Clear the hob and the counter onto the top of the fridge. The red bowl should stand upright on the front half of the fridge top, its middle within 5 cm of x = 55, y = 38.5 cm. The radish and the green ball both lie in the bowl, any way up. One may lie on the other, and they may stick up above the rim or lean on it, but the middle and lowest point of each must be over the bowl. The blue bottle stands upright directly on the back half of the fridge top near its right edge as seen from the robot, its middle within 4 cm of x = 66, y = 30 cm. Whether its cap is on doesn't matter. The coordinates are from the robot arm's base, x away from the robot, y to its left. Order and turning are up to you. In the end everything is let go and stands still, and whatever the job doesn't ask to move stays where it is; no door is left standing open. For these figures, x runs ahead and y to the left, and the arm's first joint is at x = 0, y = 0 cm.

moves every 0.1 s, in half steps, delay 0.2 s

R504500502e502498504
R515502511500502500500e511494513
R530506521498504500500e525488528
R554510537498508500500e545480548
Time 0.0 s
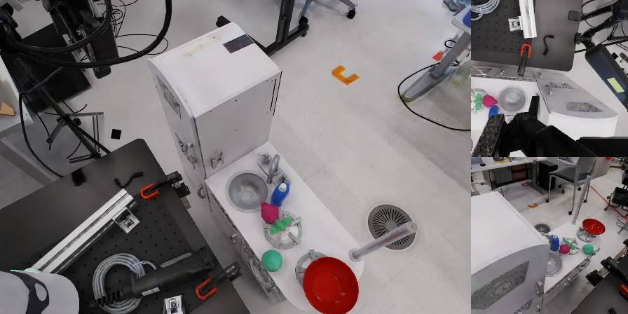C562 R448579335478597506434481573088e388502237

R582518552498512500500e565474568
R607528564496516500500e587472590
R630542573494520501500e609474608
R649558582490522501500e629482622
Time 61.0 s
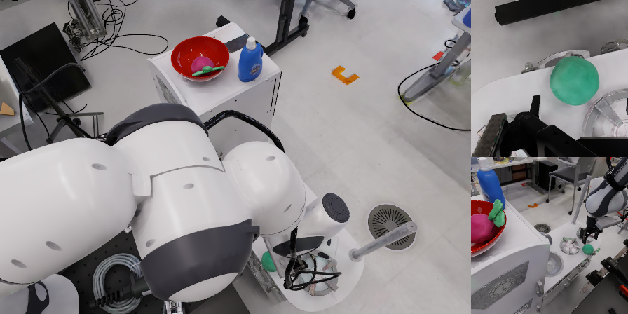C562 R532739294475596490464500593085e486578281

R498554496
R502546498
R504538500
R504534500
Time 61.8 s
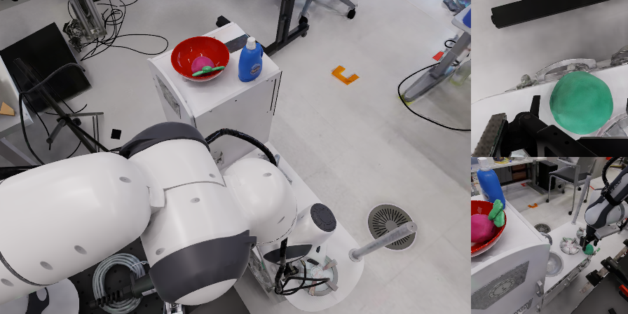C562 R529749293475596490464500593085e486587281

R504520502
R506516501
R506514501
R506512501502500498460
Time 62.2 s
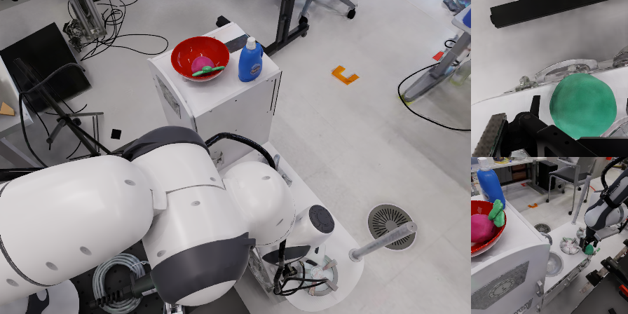C562 R529751293475596490464500593085e486588281

R504512502502500498460
R504510500502500498460
R502508500500500498460
R502504500500500500460
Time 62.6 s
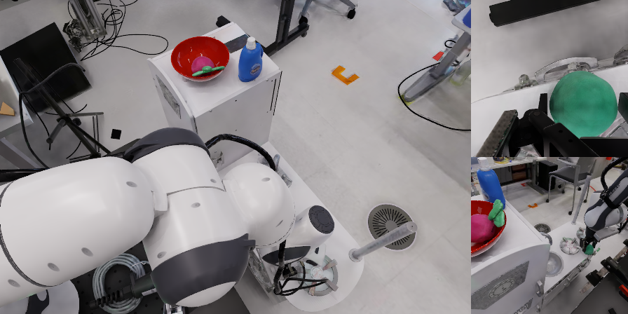C562 R529752293475596491464500593068e486589281

R500502500500500500460
R500502500500500500460
R500500500500500500460
hold
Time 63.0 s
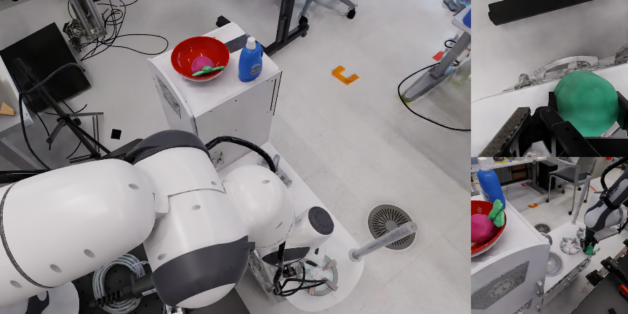C562 R529752293476597491464500593056e486590281

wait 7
R502474502
R504448502
R496408517500494500490
R483370530500488500490
R455344551500478498490
R451370537498480500490
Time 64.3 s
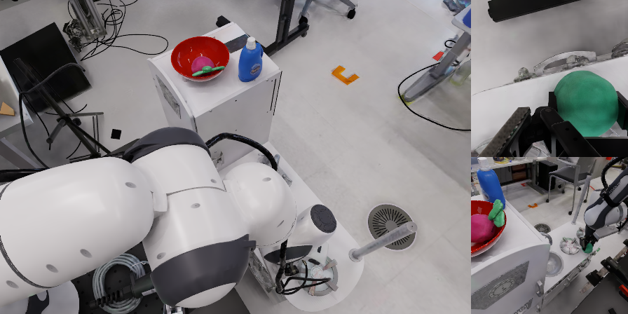C562 R532747295477597492464499593056e486584282

R432368543496476498490
R420366544496474498490
R413358551498470496490
R427384533496476498490
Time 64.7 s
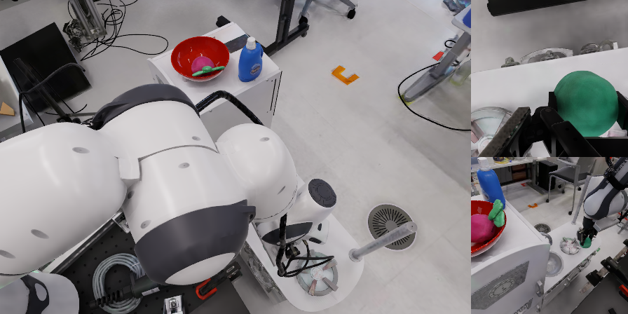C562 R529733304479597491456498590056e484571285

R427376535498476498490
R427368537498474496490
R424358548500472496490
R417346556499468494490
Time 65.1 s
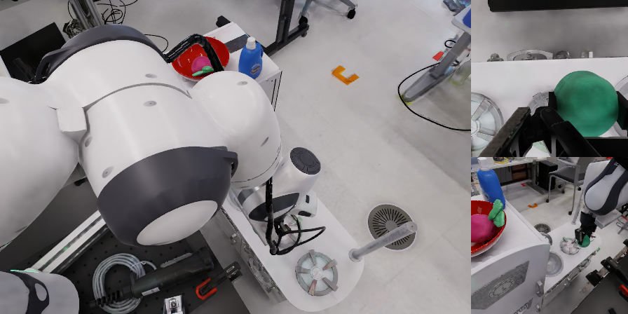C562 R520717315482598490443498582056e477554291

R433378535498478496490
R431376533498476496490
R429374531498476496490
R424362542498472496490
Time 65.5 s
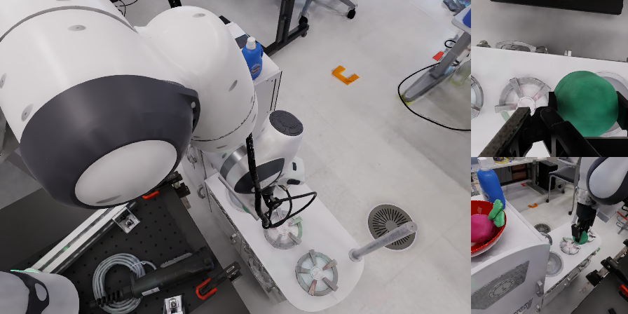C562 R512701326486599490433498574056e469540293

R419350552498470496490
R415344557498468496490
R415344559498468496490
R417350558498466496490
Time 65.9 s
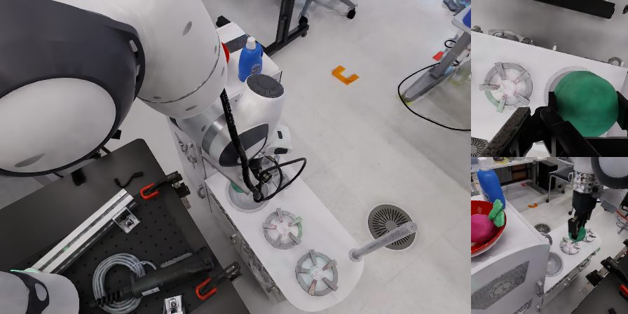C562 R505687336489599490424498565056e461530293

R421354558498466496490
R426362560498464496490
R430366563500462496490
R433372569500462496490
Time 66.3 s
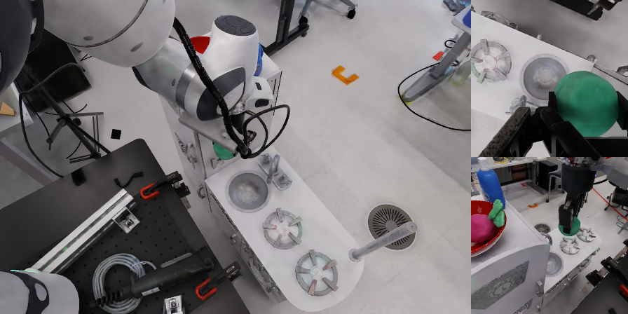C562 R495667351492599491415498552056e449518291

R437376577500462496490
R444384584500462496490
R449392592500462496490
R458410585500466498490
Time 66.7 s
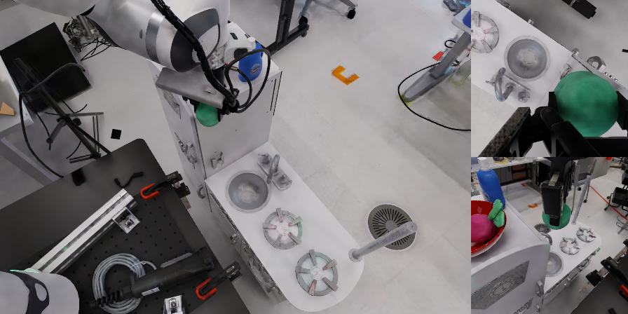C562 R485650365496600493406499535056e440512288

R468426578500468498490
R480452546498478498490
R487464548498480498490
R487468556498478498490
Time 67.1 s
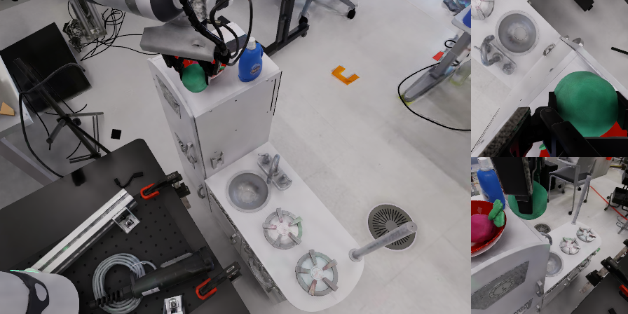C562 R478637379498600495402499519056e436510289

R485468570498474498490
R484474584498472498490
R487480592498472500490
R491488593498472500490
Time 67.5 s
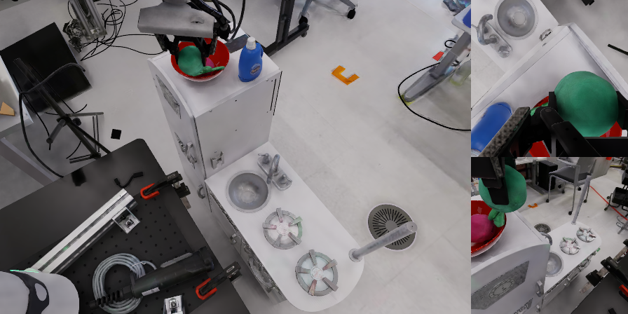C562 R476632388499600497400500509056e436512291

R499502595498474500490
R506512596498474498490
R508520596498474498490
R509536592498476500490
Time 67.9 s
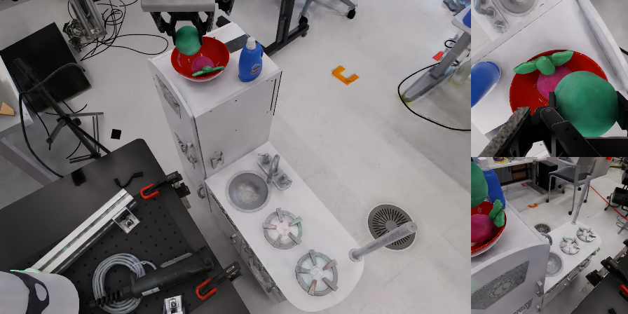C562 R474630402499600500400499496056e439517298

R513550585498480500490
R514558575498482500490
R511544551496488498490
R507544529496492498490
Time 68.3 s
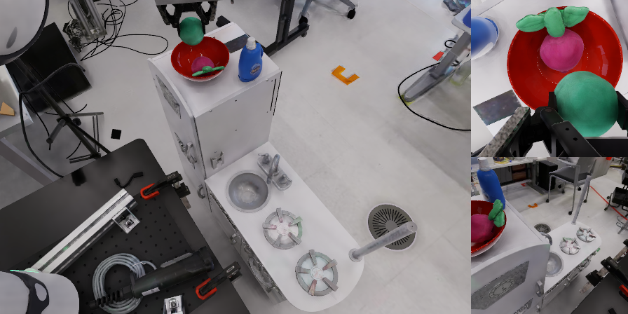C562 R476636416499600502401499485056e443526306

R503540514496494496490
R503536506496494496490
R500534504496496496490
R500530504497496494490
